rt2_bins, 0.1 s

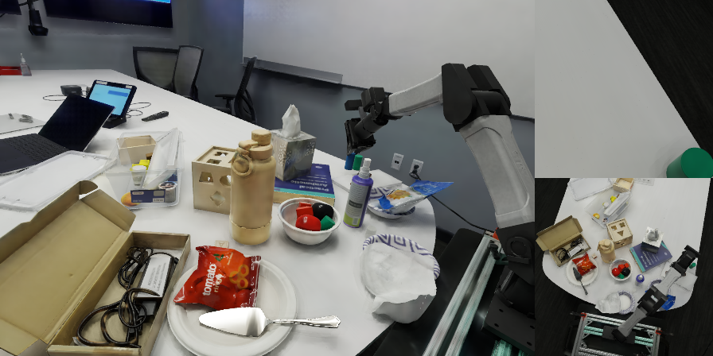R 524 -325 89, 64 -41 -65, -50 -86 6, 25. Camera 74 569 429, 62 -65 -44, -70 -71 7

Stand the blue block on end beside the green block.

0 129 127 126 127 128 127 208
